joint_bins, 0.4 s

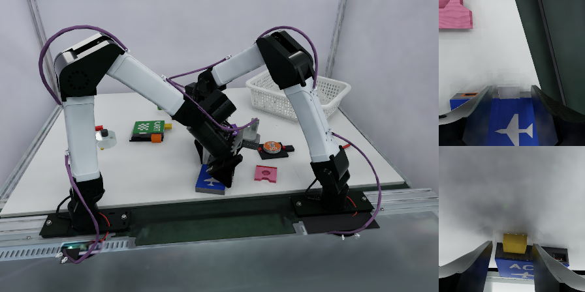R joints 46 122 88 -60 -8 60, 215 -10 17, -16 6 -99, -25 -97 -2, 45. L joints -67 98 53 -12 22 31, 102 -59 36, -17 -62 -77, -97 26 0, 46. Camera -575 52 607, 82 -9 -56, -11 -99 0

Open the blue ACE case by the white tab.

128 128 128 128 128 128 129 128 128 128 128 128 128 128
